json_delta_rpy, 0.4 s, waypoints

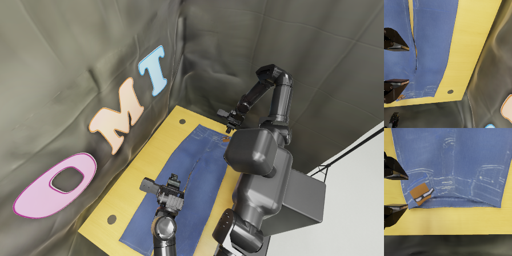R 244 -445 178, 14 -7 -99, 0 -100 7, 38. L 350 142 423, 38 -53 -76, 1 -82 58, 44. Camera 118 365 1309, 27 -50 -82, -88 -48 0

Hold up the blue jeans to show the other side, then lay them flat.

{"done": true}
